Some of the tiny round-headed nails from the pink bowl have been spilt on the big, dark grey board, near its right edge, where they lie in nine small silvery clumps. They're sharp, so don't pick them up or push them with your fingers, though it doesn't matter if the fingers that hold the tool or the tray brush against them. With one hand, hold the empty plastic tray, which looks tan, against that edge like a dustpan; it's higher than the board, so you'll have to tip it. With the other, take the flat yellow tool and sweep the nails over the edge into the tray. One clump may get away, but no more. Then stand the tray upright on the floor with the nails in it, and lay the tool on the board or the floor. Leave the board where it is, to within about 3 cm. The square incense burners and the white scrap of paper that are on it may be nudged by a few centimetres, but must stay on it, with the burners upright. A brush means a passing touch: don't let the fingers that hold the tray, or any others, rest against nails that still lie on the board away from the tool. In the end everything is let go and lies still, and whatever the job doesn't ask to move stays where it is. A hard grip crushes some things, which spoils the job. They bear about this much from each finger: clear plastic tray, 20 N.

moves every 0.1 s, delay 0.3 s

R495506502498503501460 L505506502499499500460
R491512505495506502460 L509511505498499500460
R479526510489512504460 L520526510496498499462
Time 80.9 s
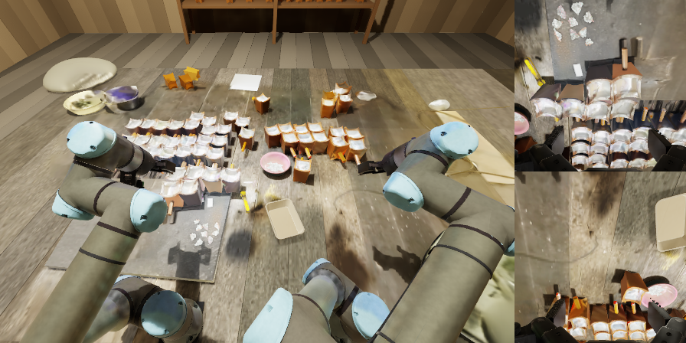C548 R596641373499587549400499498088 L416641374500587550400499502088

R472535514485516505460 L527535514495497499477
R461546519480522506473 L538548519493495499492
R458551521478525507482 L542552522491495499500
R454555523476528507500 L545556523491494499500
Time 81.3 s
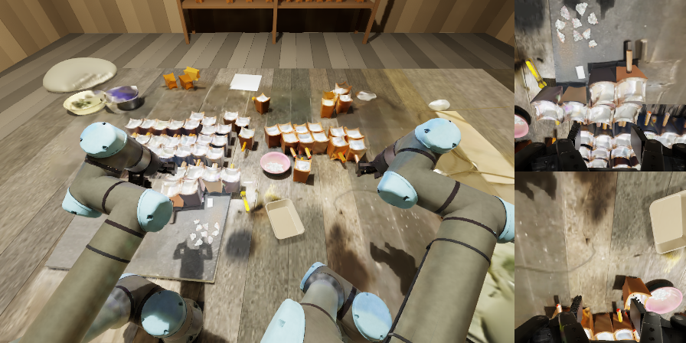C548 R593645375500590544400497506055 L419644376500588548400499501056

R453556523476528508500 L545556523491494498500
R452556523476528508500 L546557523491494498500
R453556522476527508500 L546557523491495498500
R453555522476527508500 L546557522491495499500
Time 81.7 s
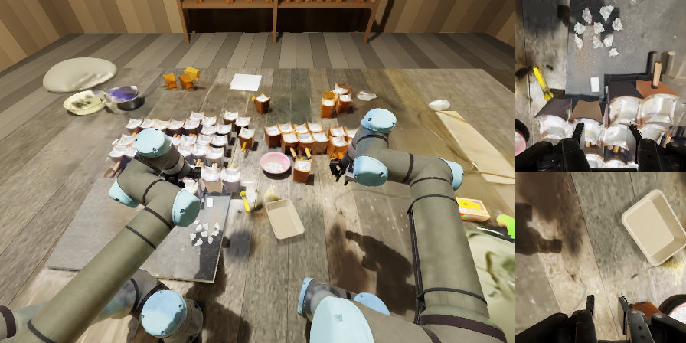C548 R576666383500599514409494541028 L436665384498593538400501493048

R453555523476527508500 L545556522491495499500
R452555523476528508500 L545556523490494499500
R452555523475527508500 L546555523491494498500
R451555523475527508500 L546556523491494498500
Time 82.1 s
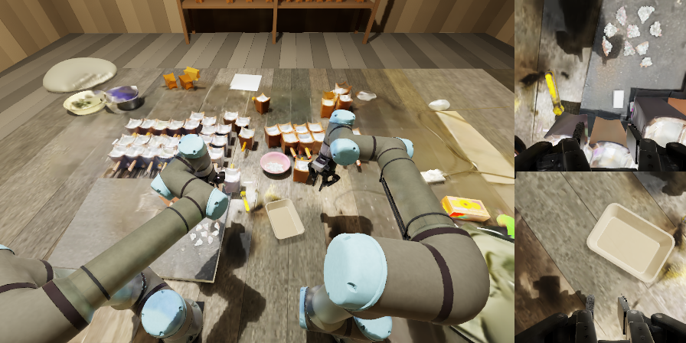C548 R561684391491599489426501567028 L451683391498596528401501487048

R451555524476527508500 L546556523491495498500
R455550522478525507500 L543551522492495499500
R460546520480523506500 L539546519493495499500
R470534514485517504500 L529534514495496499500
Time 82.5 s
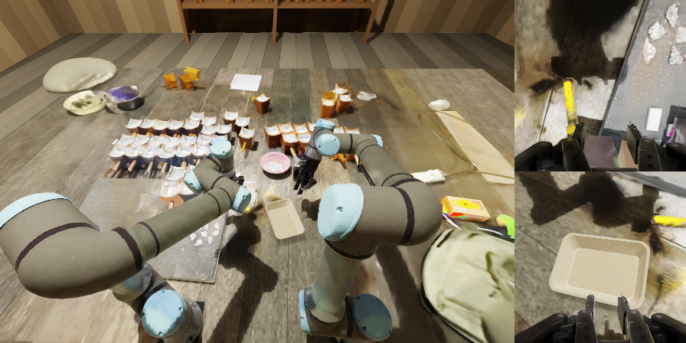C548 R542707400470588463456521587028 L469707400498599515402501479048

R478525510489513503500 L521525511496498499500
R489512506495506502500 L511512505
R495506503497503501500 L505505503
hold
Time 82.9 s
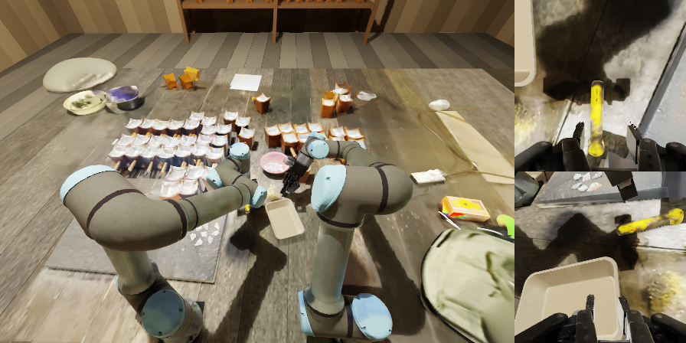C548 R529722407453576455478540589028 L482722406498600506404500473048

hold
hold
hold
R499503500 L501503498498500499500
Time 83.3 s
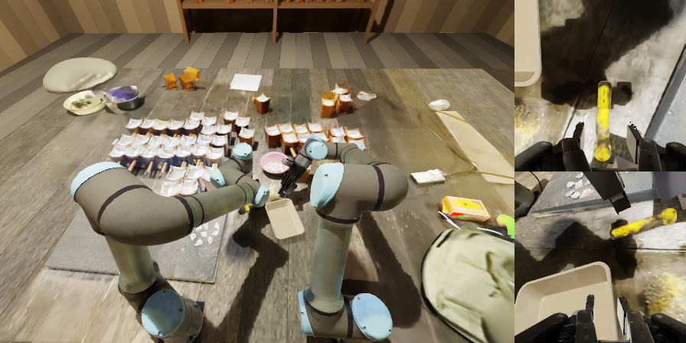C548 R527724408450573454481543588028 L484724407499600505404500473048

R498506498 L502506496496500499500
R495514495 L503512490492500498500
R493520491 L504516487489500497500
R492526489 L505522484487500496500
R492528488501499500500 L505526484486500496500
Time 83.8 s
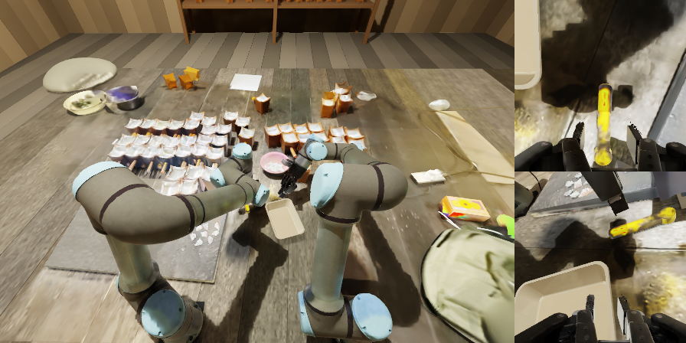C548 R526725408450573454481543588028 L485726406500600502404500473048

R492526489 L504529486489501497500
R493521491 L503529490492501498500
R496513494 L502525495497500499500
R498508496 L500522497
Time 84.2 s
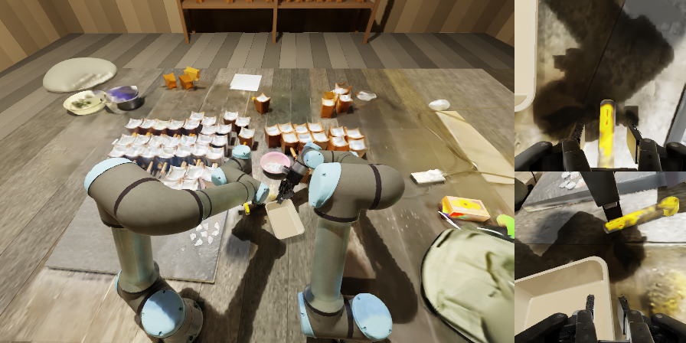C548 R524733405450573454481542589028 L486732402503599488404500473048

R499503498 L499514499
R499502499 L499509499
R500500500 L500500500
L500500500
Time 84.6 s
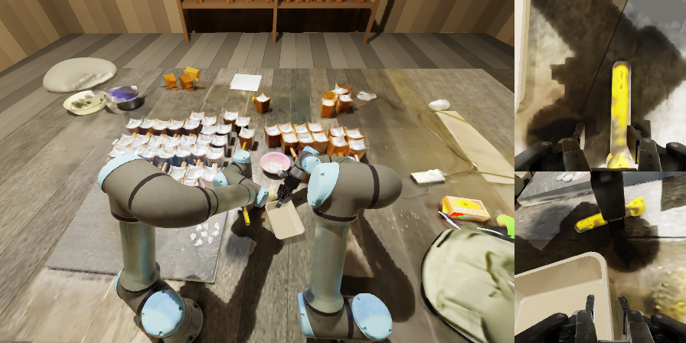C548 R523739403450574454480542589028 L487741399506598482404501473048

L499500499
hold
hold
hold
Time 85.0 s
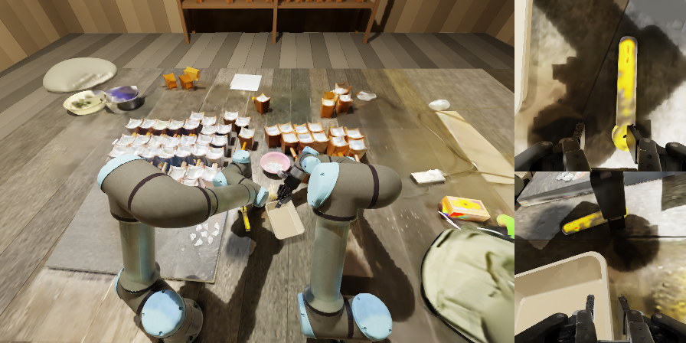C548 R522739403450574454480542589028 L487741400506598482404501473048

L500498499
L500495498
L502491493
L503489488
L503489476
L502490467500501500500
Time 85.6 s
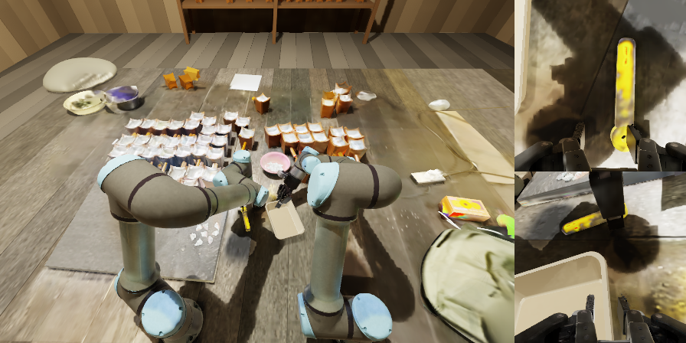C548 R522739403450574454480542589028 L487741399505598481404500473048

L500495458500502500500
L499499455
L498506459500502500500
L499509466
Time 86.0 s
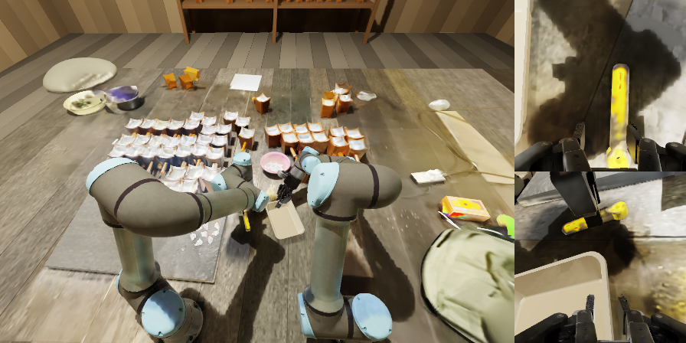C548 R522739403450574454480542589028 L488737390505598481403500474048

L500513478
L501513486
L501512494
L500511497
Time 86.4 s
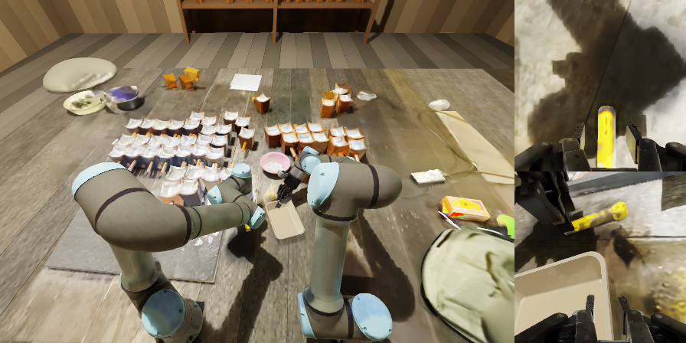C548 R522739403450574454480542589028 L487739376504598481403500476048

L500507499
L500505499
L500502499
L500502499
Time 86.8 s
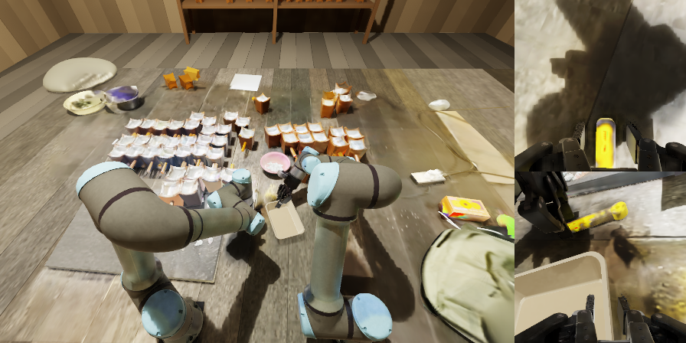C548 R522739403450574454480542589028 L488743374505598482403500476048

hold
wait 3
R500500500500500500480 L500500499500501500460
R500500500500500500480 L500500499500501500460
R500500499500500500481 L500500500500501500460
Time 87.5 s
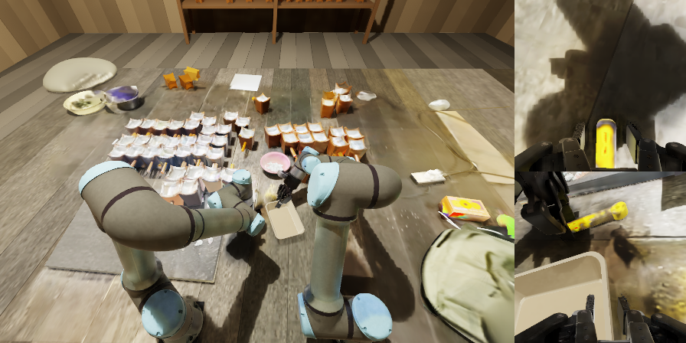C548 R522739403450574454480542589028 L488744374505598481403500476048

L499500500500500500469
L499499500500500500478
L499498500500500500478
R499497499 L498492500500500500478
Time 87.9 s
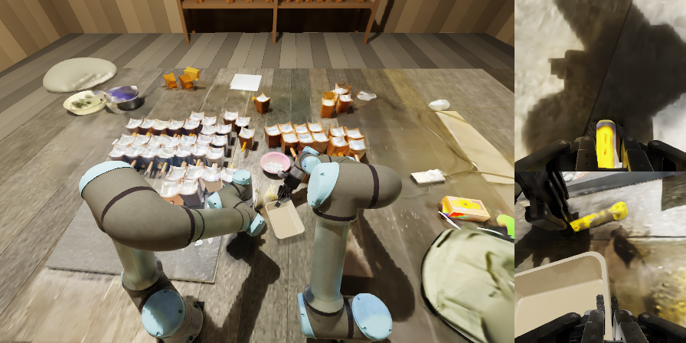C548 R522739403450574454480542589008 L488744374504598481403500477022

R499495499 L497487499
R496491497501502497500 L490476497
R493490495501502495500 L483470494
R487488491503503490500 L468468488501502499490
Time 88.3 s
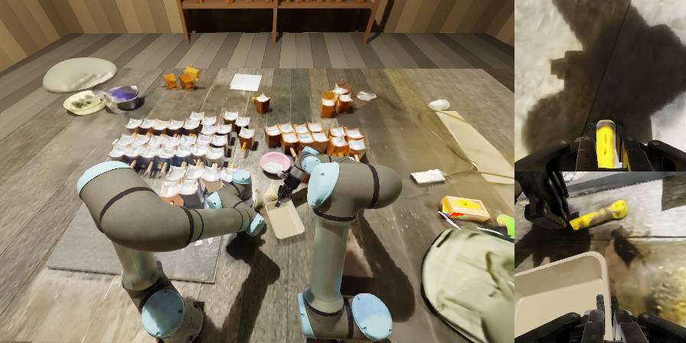C548 R522739402450574454480542589008 L487743373504598481403500477022

R483489489504504487500 L458473483500504500490
R476490486505505482500 L444483477500507500490
R472491484505505481500 L438491475499509500490
R467491482504504480500 L431498472500510500490
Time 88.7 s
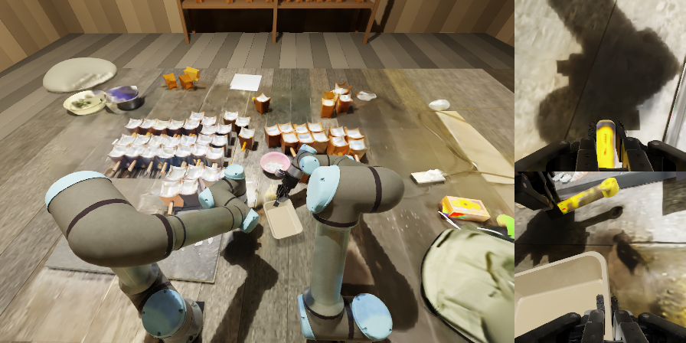C548 R520735401455579457486541590008 L479733371504598481402500478022

R465492481504504480500 L430500472500510500490
R463493481503504479500 L429501471500510500490
R462494482503504479500 L429501471499510500490
R462495482501504479500 L431502472499510500490
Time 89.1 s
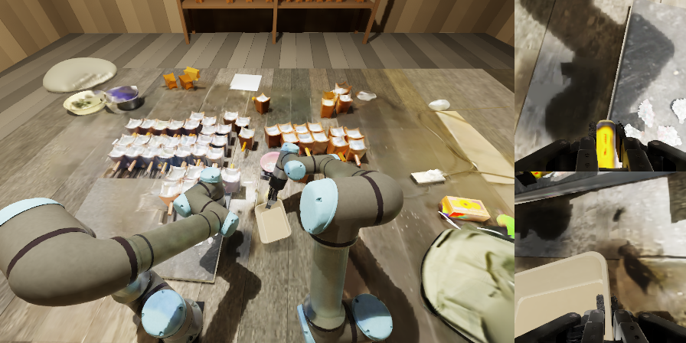C548 R509732395473589464501538593008 L456729362502598480401500489022

R462497482500504479500 L432503472499510500490
R463498483500505479500 L443506477500508500490
R465499484500505480500 L453509481500507500490
R469501486499504481500 L472512489500504500490
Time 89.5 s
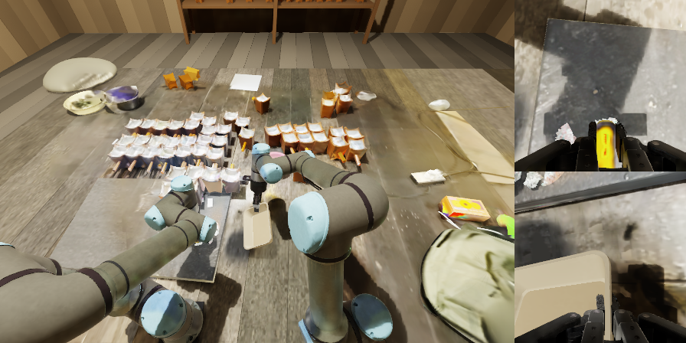C548 R496729389497594467516533593008 L430730352500598479400500502022

R472502488498504481500 L483514493
R480502492498503485500 L495511498
R485502494498502488500 L497509499
R493502497499501494500 L500504500
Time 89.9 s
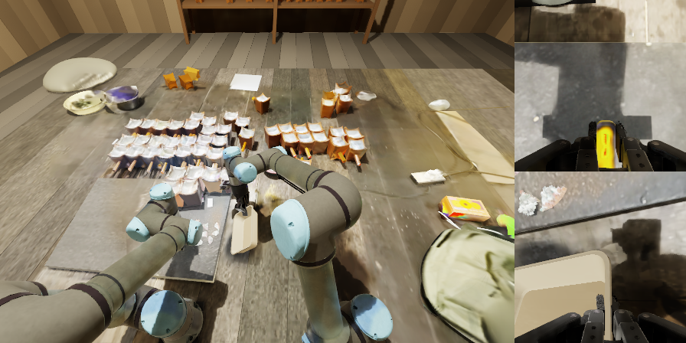C548 R484729383518592466529529591008 L415733346498598479400500509022

R495501498499501497500 L500503500
R499501499
R499501499
hold
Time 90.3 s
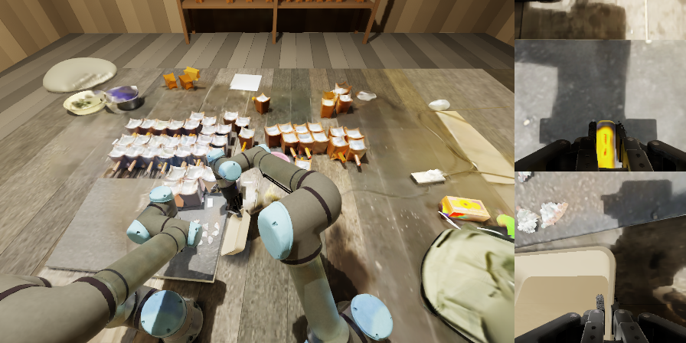C548 R479729382530588463534526590008 L414736345498598479400500509022

hold
hold
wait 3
R499500500 L503500500
R498500500500499499500 L505500501
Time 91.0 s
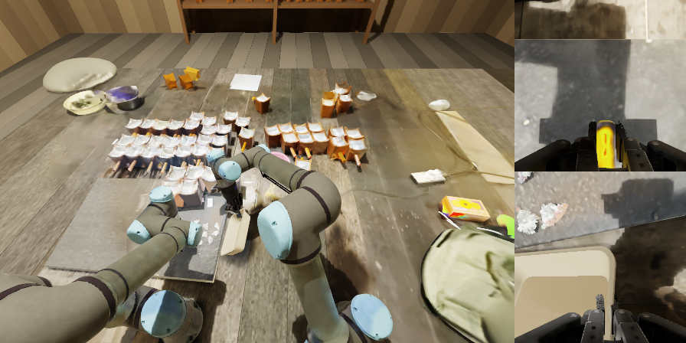C548 R479730381529588462535527590008 L414736345498598479400500510022

R496500501500498498500 L513500501
R494500501499497497500 L519500501
R492500501498497497500 L529500499
R491500501498497497500 L533500499
R492500502499497497500 L537500498
R493500502499497497500 L538500497
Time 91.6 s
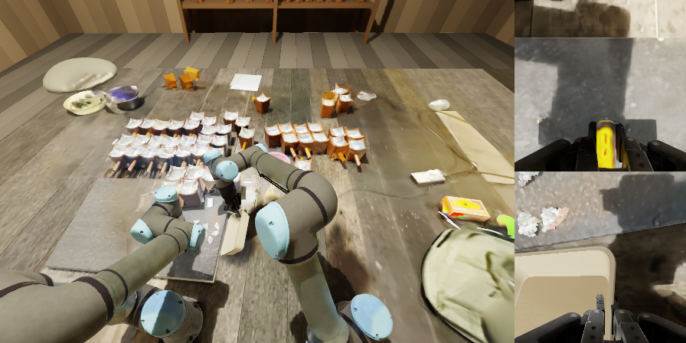C548 R477730382532587462534526590008 L419736345498598479400500510022

R496500501499497498500 L539500496
R497500500 L539499497
L538499497
L537499497
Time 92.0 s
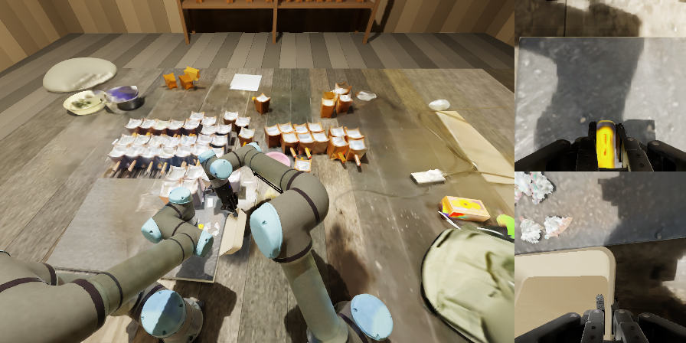C548 R474730383537585462532527591008 L432736344498598479400500510022

L535500497
L534499498
L529499498
L525499499
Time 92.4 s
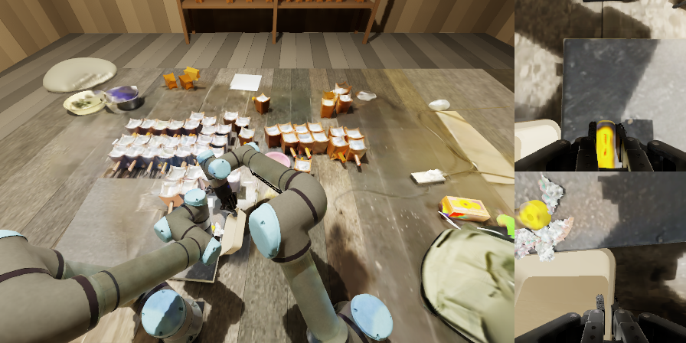C548 R474730383537585462531527591008 L444736343498598479400500510022

L514498500
L508497500
R501500502 L493493502
R501500504 L483490504
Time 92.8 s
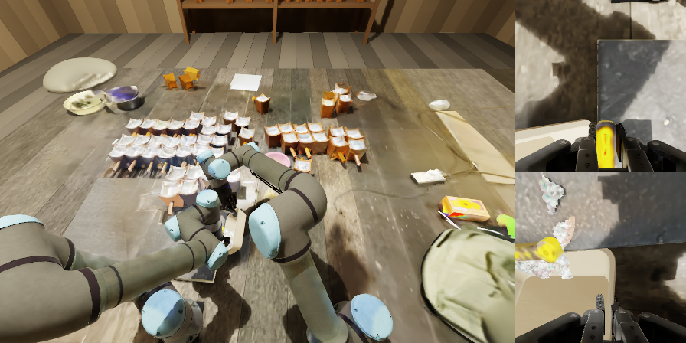C548 R474730383538585462531527591008 L455736342498598479400500510022

R502499509 L465488510500501499490
R503499513 L456489513
R503499514 L445492519499500500490
R503500512 L441495522
